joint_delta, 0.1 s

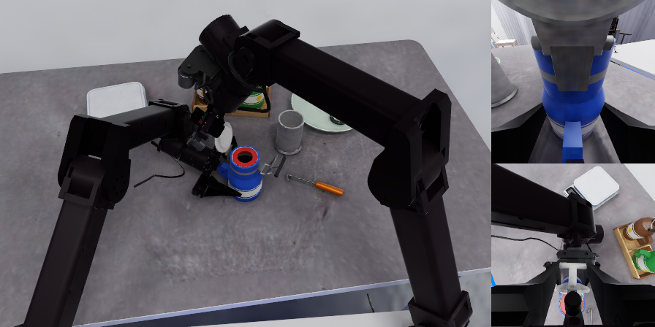R joints 38 122 120 -58 -12 -22, 395 44 182, 23 47 -85, 89 -46 -1, 44. L joints -23 150 116 -68 71 105, 356 -25 33, -45 -84 -30, -88 47 0, 74. Camera -117 14 717, 60 -6 -80, -10 -100 0

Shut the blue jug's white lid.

R487439426524487492495 L500500500500500499458
